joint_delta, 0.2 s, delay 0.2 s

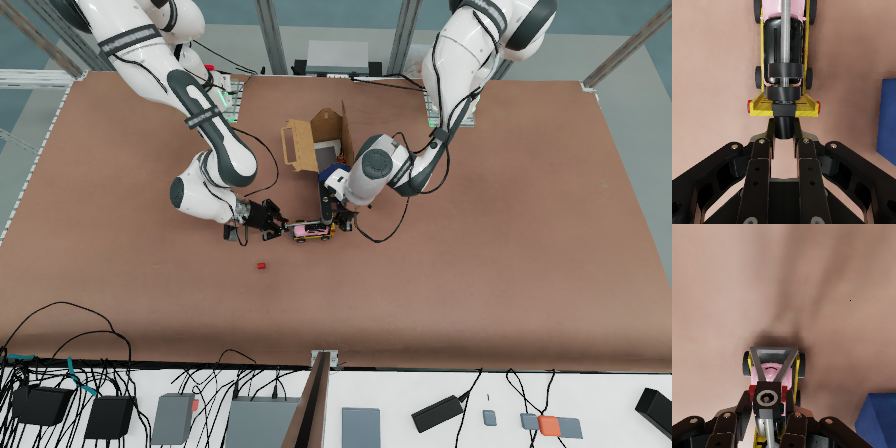R joints 18 32 9 -106 45 142 72, 568 -144 99, -5 53 -85, -99 -12 -1, 32. L joints -34 38 -6 -93 -8 140 48, 546 37 103, 2 -23 -97, -99 -14 1, 20. Camera 839 28 932, -32 0 -95, -2 100 1

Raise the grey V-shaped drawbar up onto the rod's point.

R500497499495500499501468 L504495499493502498505480
